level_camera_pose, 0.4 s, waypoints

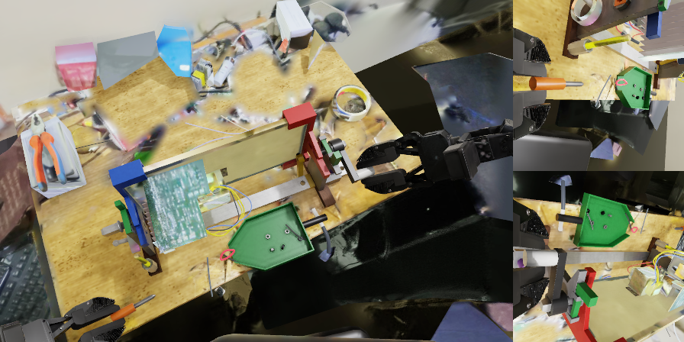R 217 675 297, -77 63 3, -33 -44 84, 20. L -268 753 33, 70 59 41, 51 -1 -86, 16. Camera 823, 0 91 41, 100 0 0
R554669324423563503467456584020 L433688258570559541551499414016

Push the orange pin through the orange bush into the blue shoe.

R555670324423564502467457584000 L424681270574555538545500411000
